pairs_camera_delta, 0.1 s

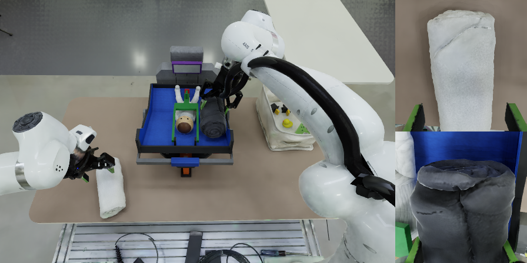R 54 -74 848, -36 77 52, 93 29 22, 78. L -343 152 829, 14 51 85, 95 -31 3, 87. Camera 897, 3 -55 -83

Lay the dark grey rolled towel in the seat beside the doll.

R: position x=-1 y=+0 z=+1 rotation rx=-0.1 ry=-0.1 rz=+0.0 grip=-39 | L: position x=-1 y=+1 z=+2 rotation rx=+0.2 ry=-0.3 rz=-0.4
